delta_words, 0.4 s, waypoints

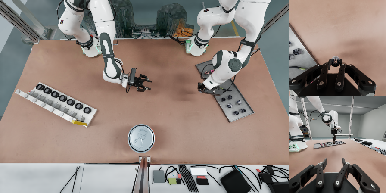R 30 792 374, 96 22 -15, -15 -2 -99, 61. L 446 843 353, -3 100 1, -98 -3 18, 36. Camera 943, -2 94 33, 100 2 0

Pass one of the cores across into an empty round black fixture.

R right 28 down 12 near 6 tipaway 1 close 1 L left 140 up 20 ccw 1 tipright 1 close 36
